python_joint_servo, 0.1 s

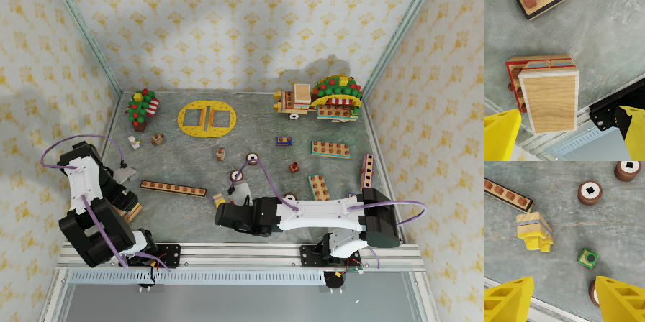R joints 82 85 62 -47 29 59, 121 4 134, 51 23 -83, 33 -94 -6, 57. L joints 35 76 58 -78 3 63, 159 396 120, -6 -9 -99, -51 -85 11, 89. Camera -165 3 954, 49 -1 -87, 0 -100 1
right.servo_j([1.426, 1.490, 1.083, -0.816, 0.501, 1.023])
right.gripper.move(0.057)
left.servo_j([0.618, 1.332, 1.015, -1.357, 0.047, 1.103])
left.gripper.move(0.089)

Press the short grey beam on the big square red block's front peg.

right.servo_j([1.482, 1.538, 1.075, -0.714, 0.609, 0.998])
right.gripper.move(0.058)
left.servo_j([0.620, 1.309, 0.947, -1.229, 0.002, 1.139])
left.gripper.move(0.090)
